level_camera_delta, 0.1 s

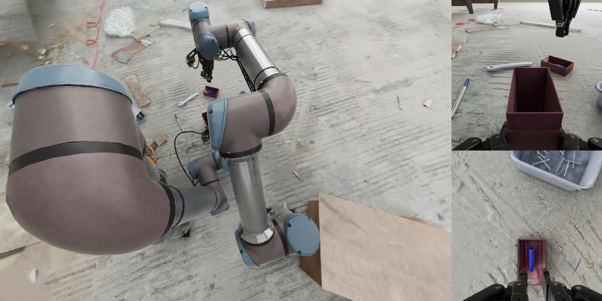R -106 636 664, 0 100 0, -32 0 -95, 20. L -90 694 386, -32 54 78, 93 0 37, 54. Camera 754, -2 94 34, 100 2 0

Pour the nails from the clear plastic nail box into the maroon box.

R512506496494516501501 L500500500500500500460
